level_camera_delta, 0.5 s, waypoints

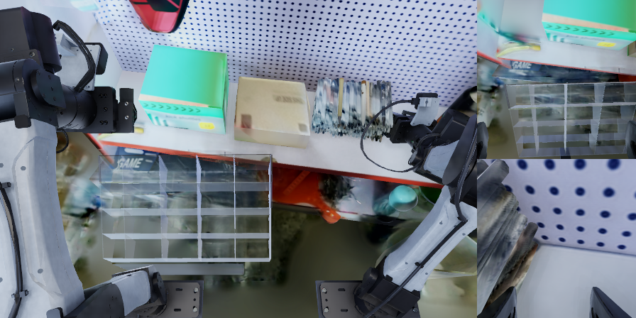R 415 777 492, -15 44 89, 98 15 10, 51. L -235 479 310, 2 88 48, 100 -1 -2, 95. Camera 798, -1 91 42, 100 2 0

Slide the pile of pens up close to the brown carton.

R469520495491495505499 L501500500501501500501
